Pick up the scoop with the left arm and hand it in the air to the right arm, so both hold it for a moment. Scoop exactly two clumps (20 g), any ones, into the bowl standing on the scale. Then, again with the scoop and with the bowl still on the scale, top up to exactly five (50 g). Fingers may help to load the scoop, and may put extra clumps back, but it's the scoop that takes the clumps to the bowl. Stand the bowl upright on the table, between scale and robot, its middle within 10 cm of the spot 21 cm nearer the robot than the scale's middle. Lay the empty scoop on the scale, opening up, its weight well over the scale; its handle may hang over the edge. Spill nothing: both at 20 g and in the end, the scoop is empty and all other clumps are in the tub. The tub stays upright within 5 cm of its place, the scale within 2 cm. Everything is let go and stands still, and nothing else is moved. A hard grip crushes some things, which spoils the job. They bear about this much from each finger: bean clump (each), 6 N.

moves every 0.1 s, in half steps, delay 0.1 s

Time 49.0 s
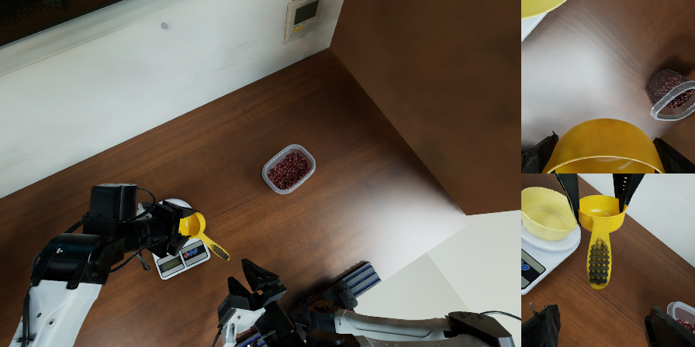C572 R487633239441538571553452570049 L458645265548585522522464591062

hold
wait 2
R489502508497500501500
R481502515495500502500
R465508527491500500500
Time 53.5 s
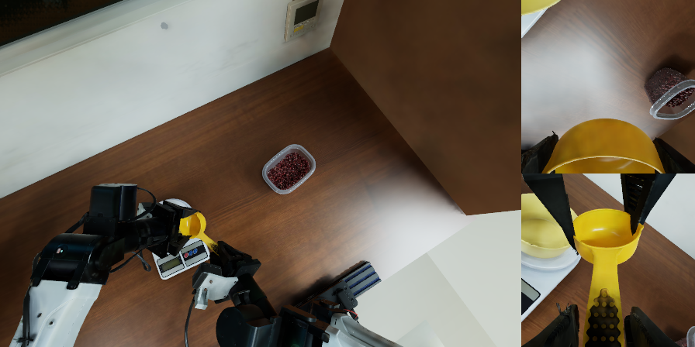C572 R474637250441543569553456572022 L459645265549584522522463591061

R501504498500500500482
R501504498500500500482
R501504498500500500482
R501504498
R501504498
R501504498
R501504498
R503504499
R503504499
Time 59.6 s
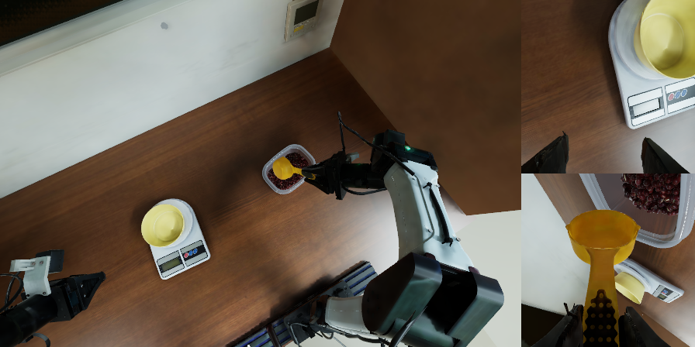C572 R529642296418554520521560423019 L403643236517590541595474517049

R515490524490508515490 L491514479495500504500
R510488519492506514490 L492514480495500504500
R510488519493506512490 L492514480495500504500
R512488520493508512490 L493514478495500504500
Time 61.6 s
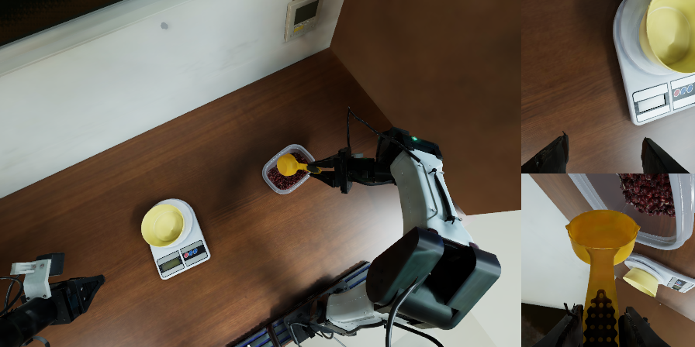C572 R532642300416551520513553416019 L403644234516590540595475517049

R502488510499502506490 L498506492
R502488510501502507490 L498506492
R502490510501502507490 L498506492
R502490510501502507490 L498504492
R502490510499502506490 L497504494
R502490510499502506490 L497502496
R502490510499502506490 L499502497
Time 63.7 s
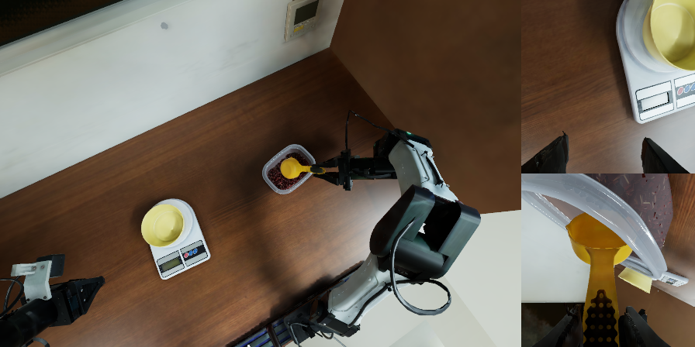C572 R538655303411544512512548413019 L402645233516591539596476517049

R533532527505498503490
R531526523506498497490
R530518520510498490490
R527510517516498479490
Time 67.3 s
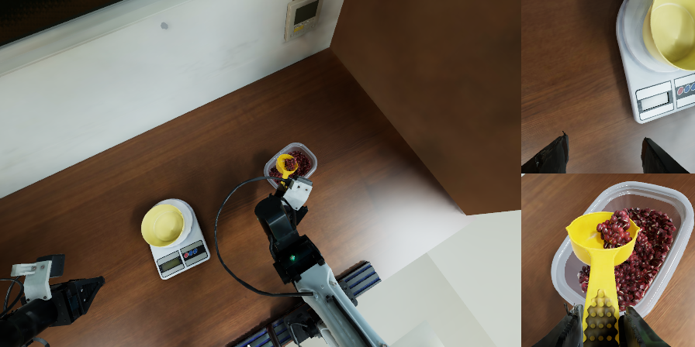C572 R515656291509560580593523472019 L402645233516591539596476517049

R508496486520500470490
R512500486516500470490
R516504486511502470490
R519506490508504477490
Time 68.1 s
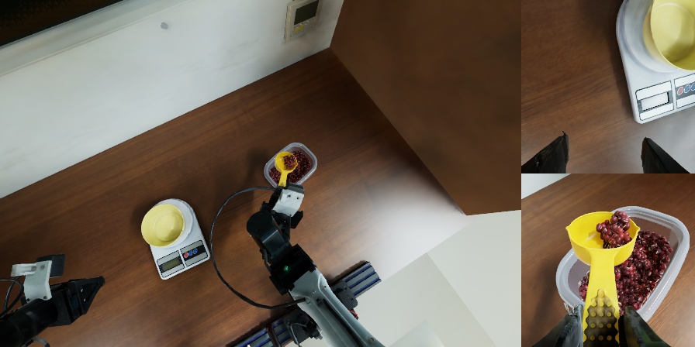C572 R514654289514547587597513477019 L402645233516591539596476517049

R513504493500504491490
R513504493500504491490
R513506493500504491490
R513506493500504491490
R513504493500504491490
R513506493500504491490
R513504493501504494490
R513506493501504494490
R513506493499504493490
R513504493499504493490
R513504493501504494490
R512504495501504494490
R513504493499504493490
R513504493499504493490
R512504495501504494490
R512504495501504494490
R513504493499504493490
R513504493499504493490
R512504495501504494490
R512504495501504494490
R512502495497506496490
R510500494495508502490
R507488499488512514490
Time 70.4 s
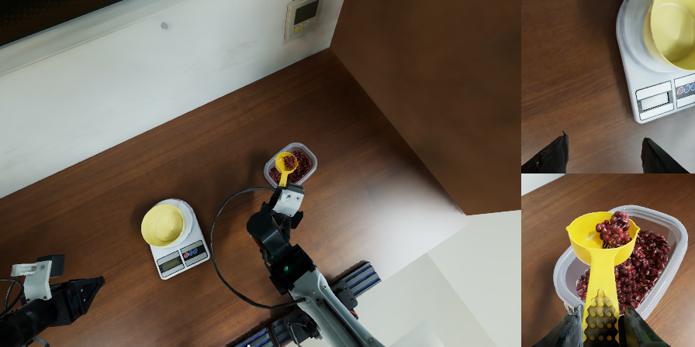C572 R515656289515549586597511477019 L402645233516591539596476517049

R499470511487514529490
R490448524489518546490
R488444527488520552490
R489450526485520553490
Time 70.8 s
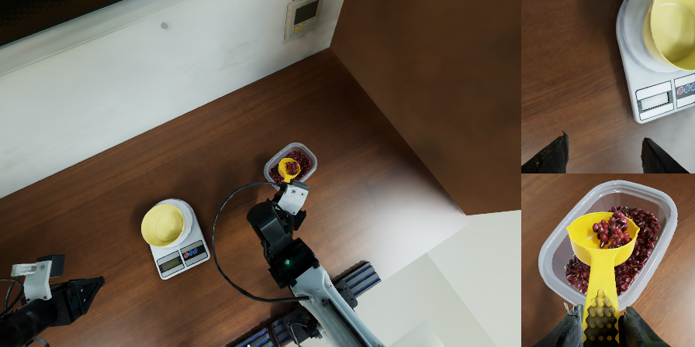C572 R516656288515562577594515469019 L402645233516591539596476517049

R489454526484518555490
R490456527483518554490
R491460525481516553490
R493466526479516552490
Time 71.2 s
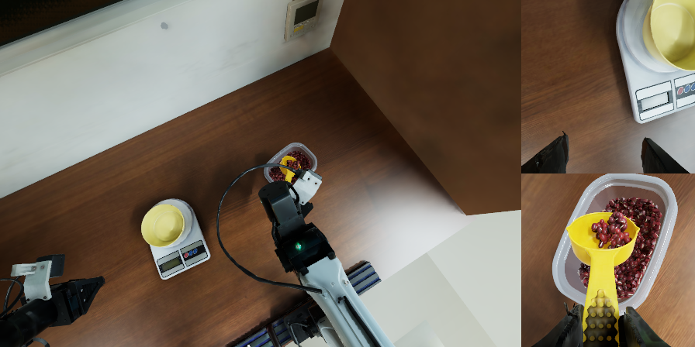C572 R517651290508573568585530458019 L402645233516591539596476517049

R493472526477514551490
R496474525475514550490
R498474526475512550490
R502474526477508551490
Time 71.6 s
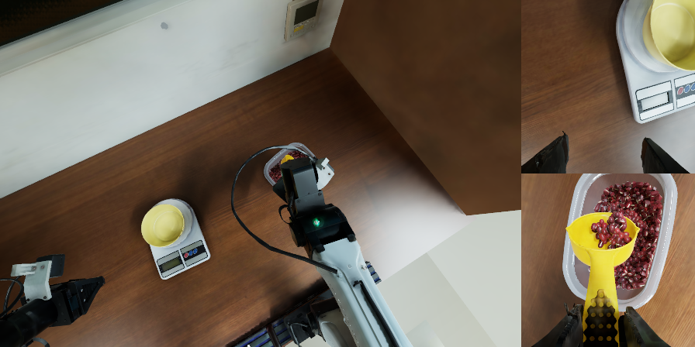C572 R520647294494583555570543442019 L402645233516591539596476517049

R504476522481504553490
R508478520481500553490
R506480519480496555490
R507480522482494556490
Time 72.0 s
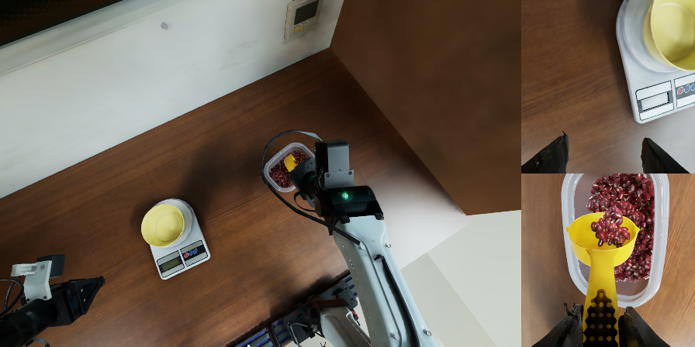C572 R525646297477587544553549431019 L402645233516591539596476517049

R507480522484492555490
R505480521490490549490
R501480519493490544490
R496478516498490533490
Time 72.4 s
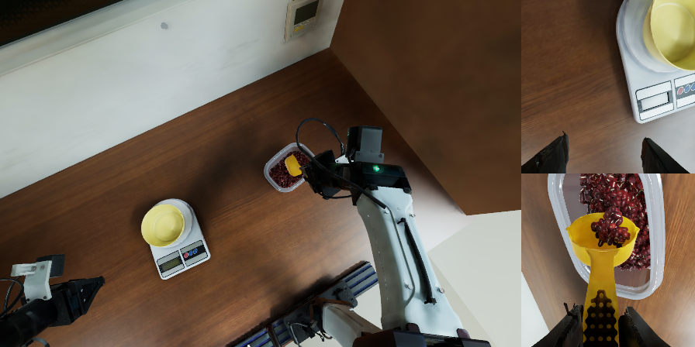C572 R529647299455583533538551423019 L402645233516591539596476517049

R495478513501492523490
R493478510506492514490
R495482509506494510490
R494486506505496503490
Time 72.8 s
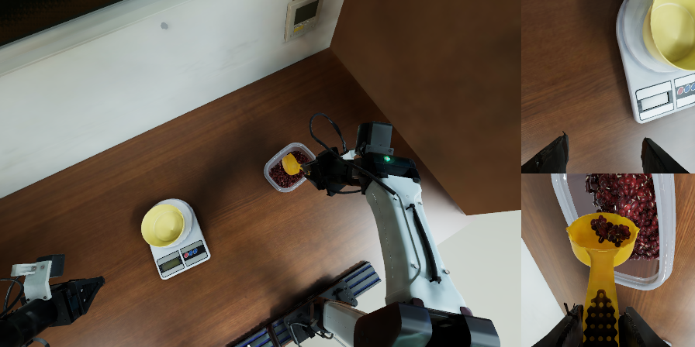C572 R529646300446578530534554423019 L402645233516591539596476517049

R494488506
R486486501512498486490
R477486497519498474490
R472488485521498461490
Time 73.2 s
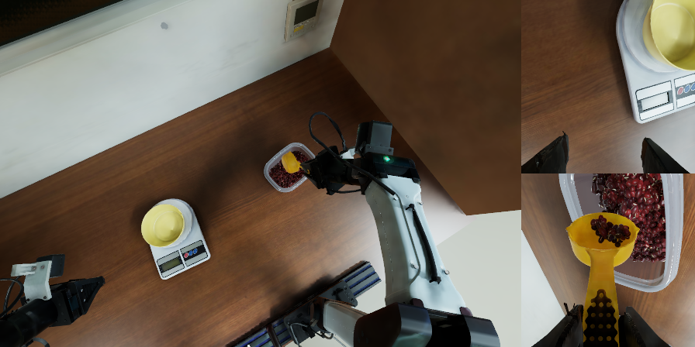C572 R528645302447578533536556426019 L402645233516591539596476517049

R473494474519502456490
R480504478519506451490
R484512478518510449490
R492516480519510447490
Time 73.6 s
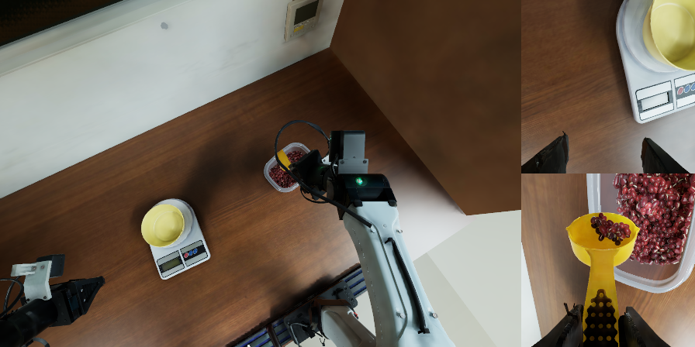C572 R520643299462582542551557436019 L402645233516591539596476517049

R499516481520512445490
R504516484525512445490
R508514486527510444490
R516514483531506446490
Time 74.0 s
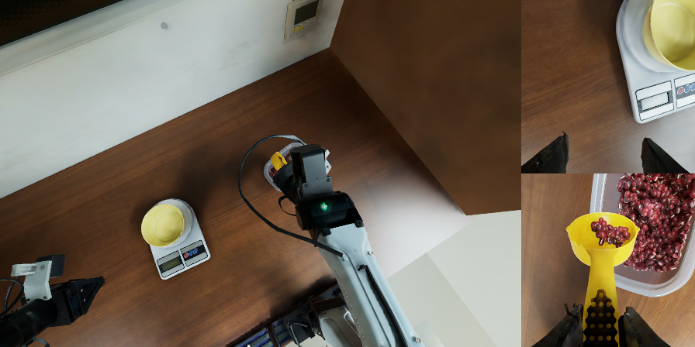C572 R514645297479584551563551442019 L402645233516591539596476517049

R520516484530502448490
R523516483532500449490
R522514484533496447490
R525512484534494445490
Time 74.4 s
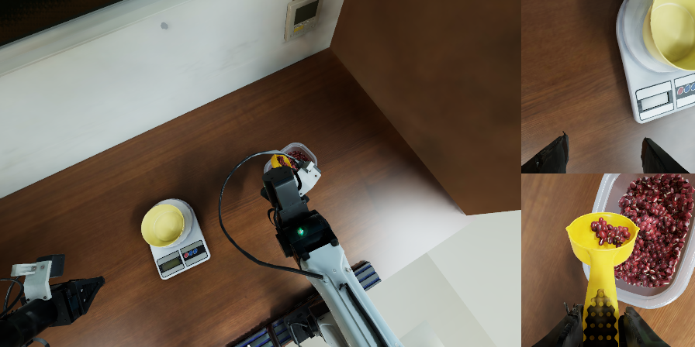C572 R512649294496576565576544453019 L402645233516591539596476517049

R528514485532494444490
R533514486532494444490
R533512486528496447490
R533508486522498455490
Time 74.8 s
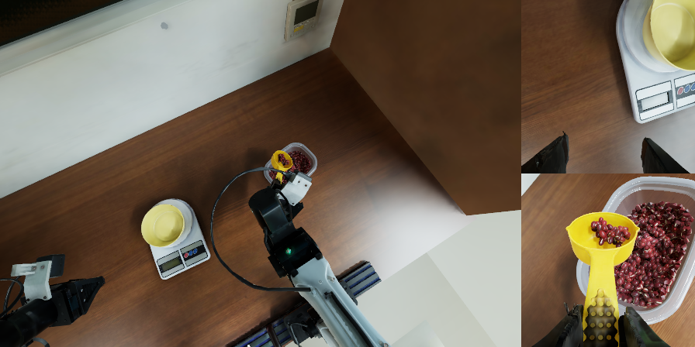C572 R511652293505564577586536465019 L402645233516591539596476517049

R531506489520498458490
R528508490519498460490
R526512489516498461490
R524518488511498463490
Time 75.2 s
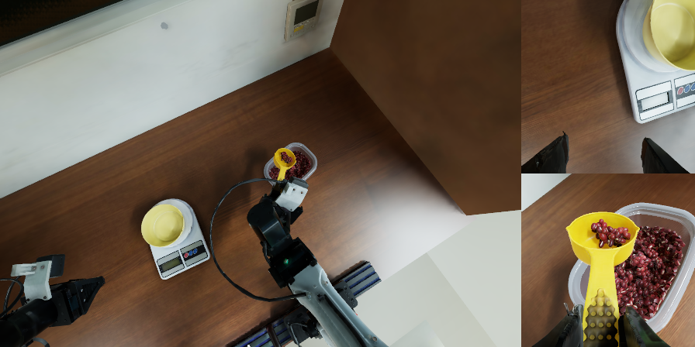C572 R513653292511550586593525473019 L402645233516591539596476517049

R524518488507498465490
R522514489502500474490
R519512490500502479490
R514508491500504487490
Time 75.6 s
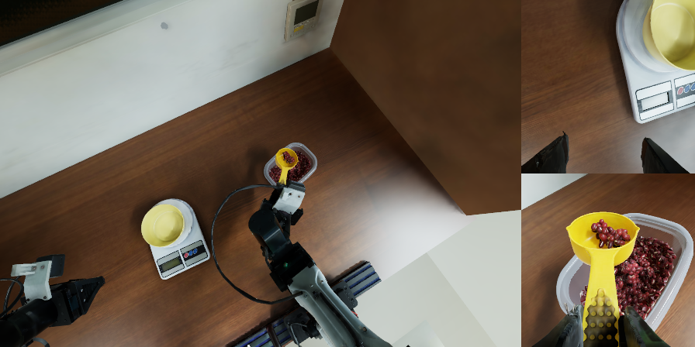C572 R514655292514544589596516477019 L402645233516591539596476517049

R514508491501504489490
R512508490500504491490
R512508490500504491490
R511506492500504491490
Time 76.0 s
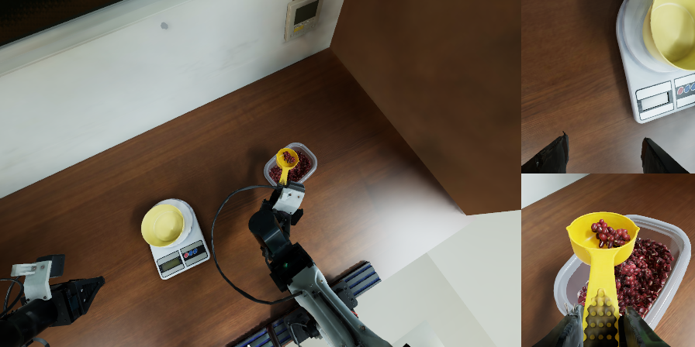C572 R515655292515543589596514477019 L402645233516591539596476517049

R511508492499504493490
R511508492499504493490
R511508492499504493490
R511508492499504493490
R511506492499504493490
R511506492499504493490
R511506492499504493490
R510506494499502493490
R508506493498502495490
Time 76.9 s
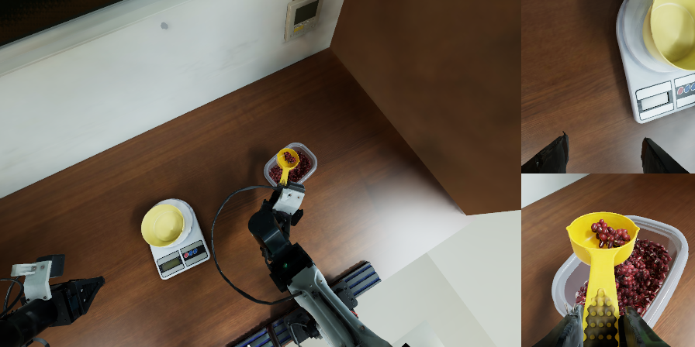C572 R515655291516543589596513476019 L402645233516591539596476517049

R508506493498502495490
R507506495
R507506495
R507506495
R507506495
R507506495
R507506495
R507504495
R506504497
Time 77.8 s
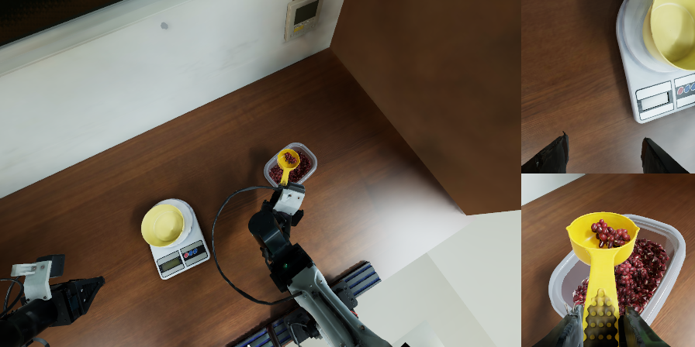C572 R516655291517543589596512476019 L402645233516591539596476517049

R504502497
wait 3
R494492494497506501490
R484486492496510503490
R458452494498524512490
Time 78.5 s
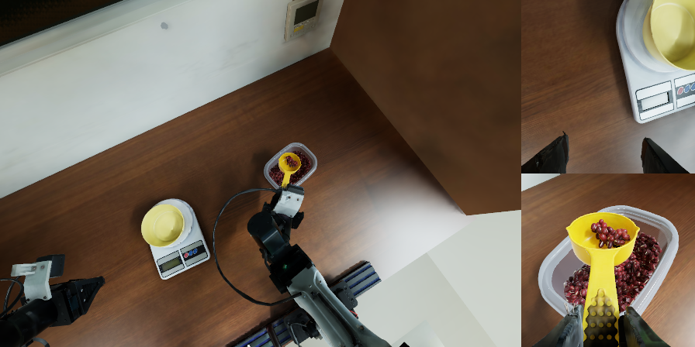C572 R516658288519547586597506475019 L402645233516591539596476517049

R437416503503536524490
R424404503509538534490
R423410500512538541490
R439432499513532539490
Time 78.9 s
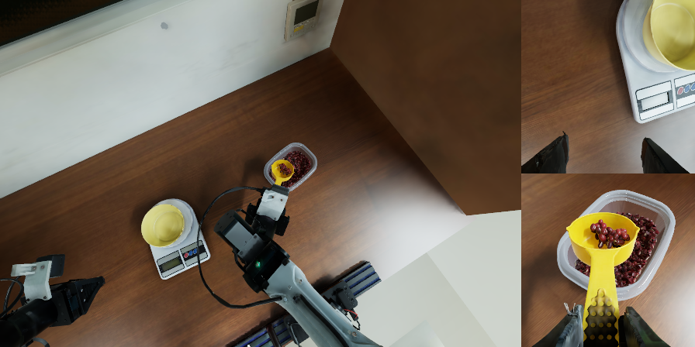C572 R508652284528556578594500466019 L402645233516591539596476517049

R433446494512520538490
R429454480505510534490
R428458478502504530490
R422464477499498531490
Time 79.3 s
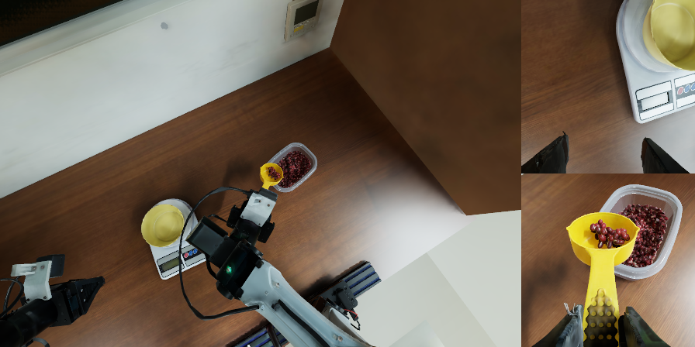C572 R500646281528559576591508460019 L402645233516591539596476517049

R417470469495492531490
R420476467492490528490
R417476465490488527490
R414476461489486526490
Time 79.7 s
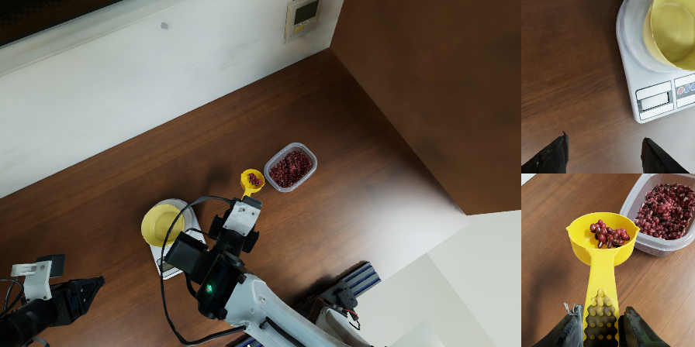C572 R487642274516564575592517466019 L402645233516591539596476517049

R419478464489486526490
R418478463487486525490
R417478460485484524490
R419478464485486524490
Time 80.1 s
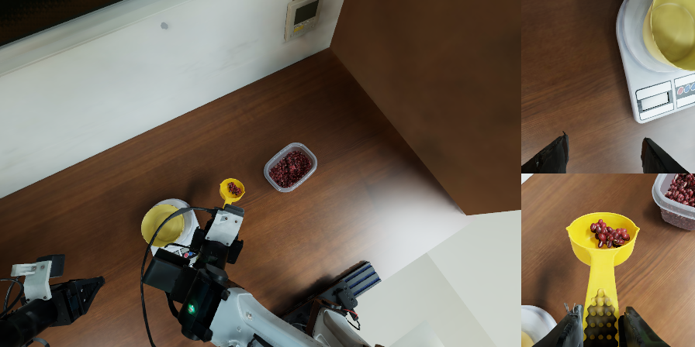C572 R475641268504569572594523474019 L402645233516591539596476517049

R419478461483484523490
R415478459483482523490
R422480463484484521490
R419480461484482521490
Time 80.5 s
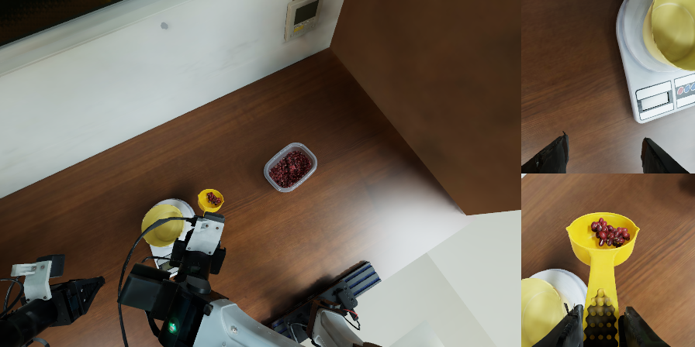C572 R466639262493573568594527480019 L402645233516591539596476517049

R412478460483482523490
R418478463486482522490
R413478463483480523490
R410478461483478523490
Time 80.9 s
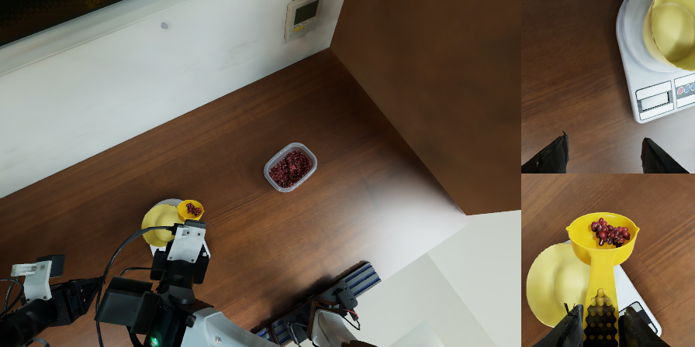C572 R454639255480577560593534488019 L402645233516591539596476517049

R417476465484480521490
R423480466479480523490
R425480471475480525490
R437486482466484530490
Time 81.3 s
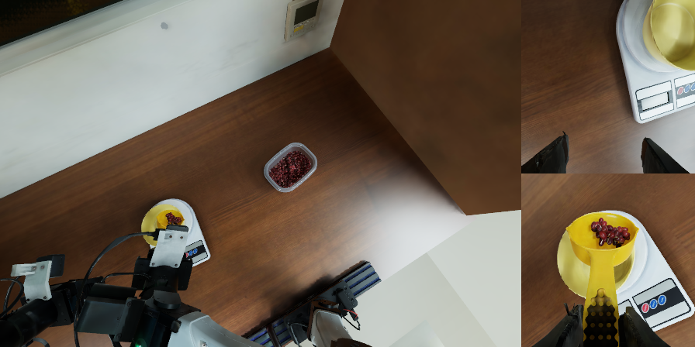C572 R444638251469580552591541493019 L402645233516591539596476517049

R454492493462486529490
R474498506455492530490
R489506512450492530490
R500516509446492530490
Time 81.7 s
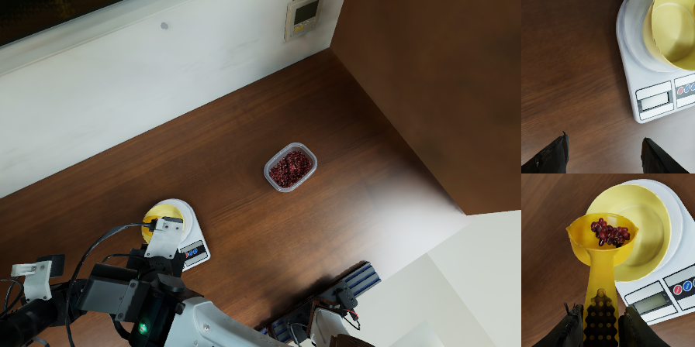C572 R438639252456582536585551488019 L402645233516591539596476517049

R506518506446492530490
R505506503445492532490
R503496504445492534490
R502486505445492536490
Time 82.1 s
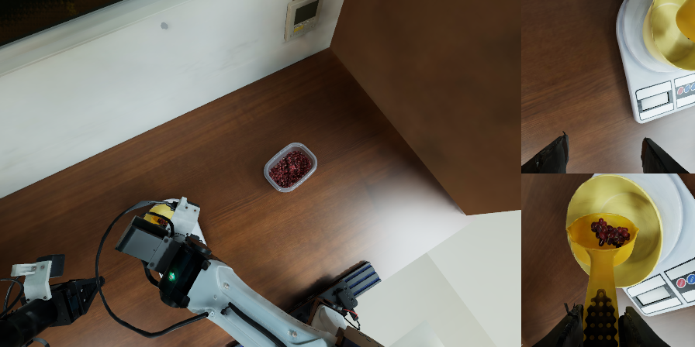C572 R441644257447583517579556474018 L402645233516591539596476517049

R503486504443492535490
R503490504443492535490
R502496505441490534490
R504498505441490534490
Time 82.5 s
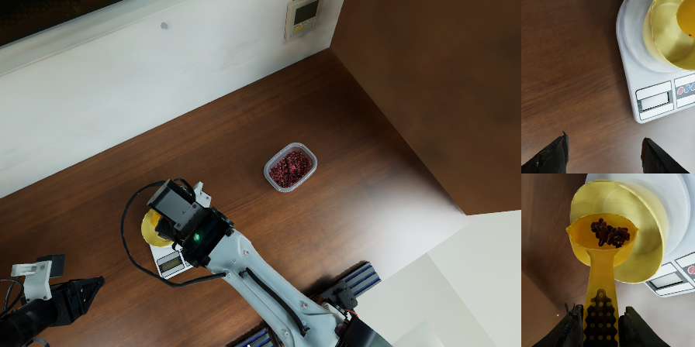C572 R443644263435576498570559459018 L402645233516591539596476517049

R503496506441492534490
R500490504447492535490
R500486504451492533490
R497470501462494529490
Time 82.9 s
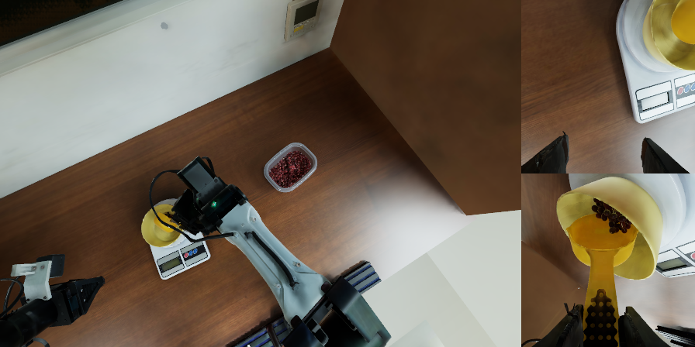C572 R446647266428567482564555446018 L402645233516591539596476517049

R496456500471494525490
R493426501480494521490
R493404505487496516490
R502392517495500518490
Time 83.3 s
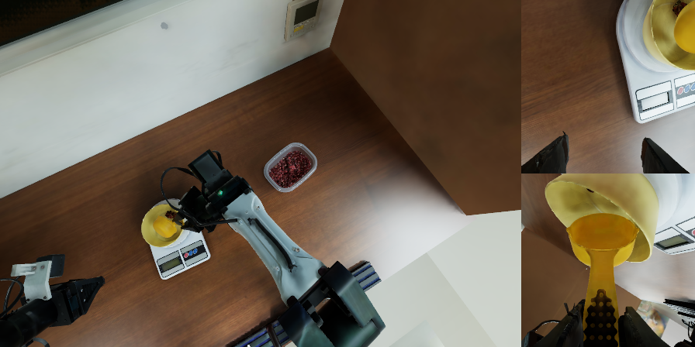C572 R447645266424558470561549438018 L402645233516591539596476517049

R519394524499504515490
R546410529500510516490
R561416535507512517490
R563428531508512518490
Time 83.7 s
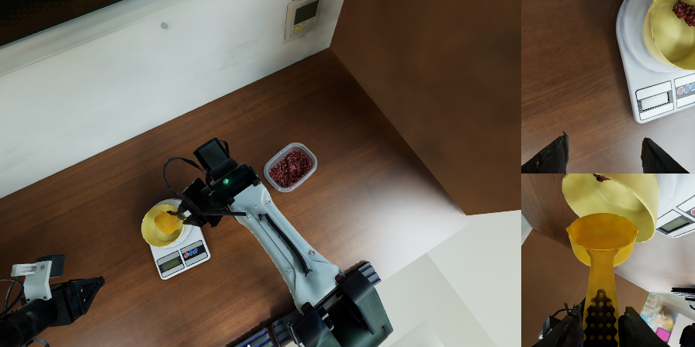C572 R452637270423557472558546433018 L402645233516591539596476517049

R568446525506510514490
R572462518502510513490
R578470519502512513490
R552470509504506514490
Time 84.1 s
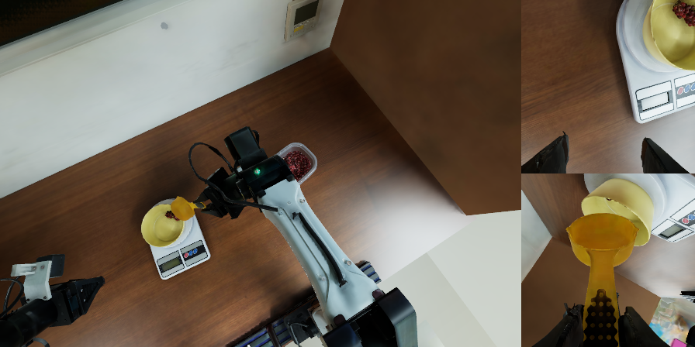C572 R463633275420557480552547429018 L402645233516591539596476517049

R552466509504506514490
R560466511502508513490
R576468520503514511490
R550468513507508513490
